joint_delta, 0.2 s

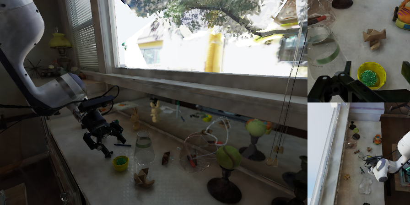R joints 13 6 16 -145 -64 111 -29, 418 11 86, 22 -80 -57, -96 -27 0, 80. Camera 208 -444 396, 63 72 -28, 75 -66 -2

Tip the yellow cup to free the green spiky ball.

R494568478511450529557499
